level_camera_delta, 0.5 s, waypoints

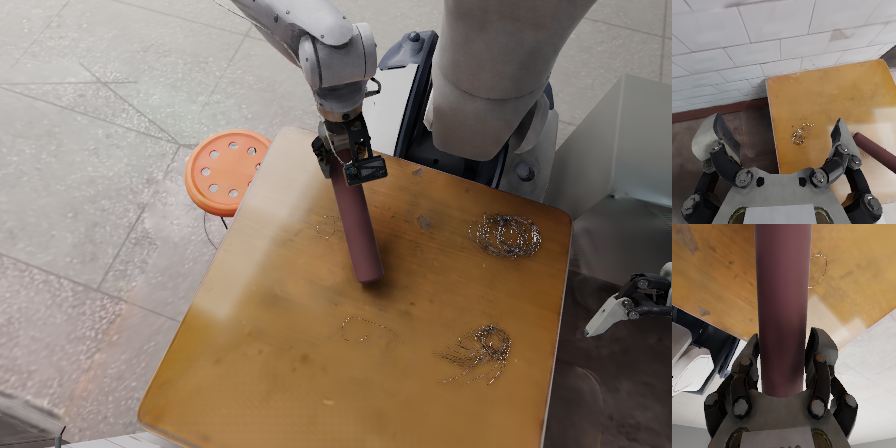R 12 711 427, 4 98 -17, -96 -1 -27, 60. L 320 457 31, -39 58 -72, -88 0 48, 126. Camera 816, 0 92 39, 100 0 0

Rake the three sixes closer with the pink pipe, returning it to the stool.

R503502511501499500459
